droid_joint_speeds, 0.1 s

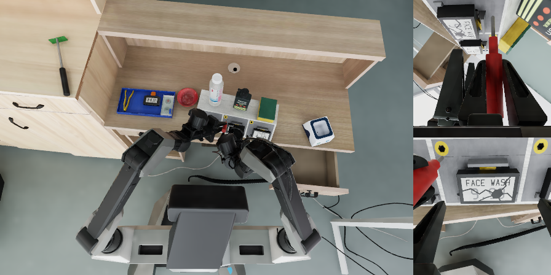R joints 39 135 -45 -51 -42 29, 395 -146 81, 80 -17 -58, -21 -98 0, 93. L joints -39 147 -88 -30 -18 -101, 422 -94 117, 39 -77 -50, 62 -18 76, 16. Camera 54 -10 1018, 33 -1 -94, 0 -100 1

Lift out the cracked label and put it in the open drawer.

[0.00, 0.00, 0.00, 0.00, 0.00, 0.00, 0.11, 0.02, 0.03, -0.03, 0.01, -0.01, 0.00, 1.00]
